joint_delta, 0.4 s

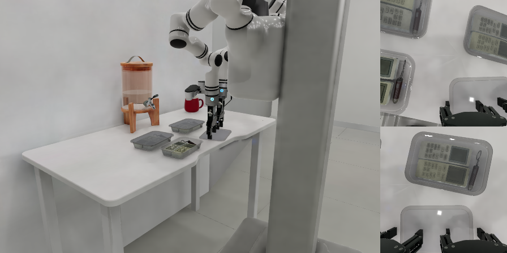R joints 44 79 -156 -94 65 56 51, 245 -195 28, -2 10 -100, 22 -97 -10, 62. L joints -83 -119 162 71 -67 -56 -114, 214 -70 30, 4 -14 -99, 23 -96 15, 62. Camera -394 1014 425, 53 -80 -28, -83 -56 0

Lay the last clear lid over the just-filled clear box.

R493516492521492489492501 L528481489479525492520501
